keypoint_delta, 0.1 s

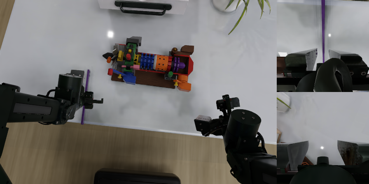R 286 626 106, 24 71 66, 31 59 -75, 58. L -205 717 157, -1 94 35, -100 -3 7, 29. Camera 773, 0 97 24, 100 0 0

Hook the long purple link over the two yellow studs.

R533488498509516491461523475 L500501499494500500503500500
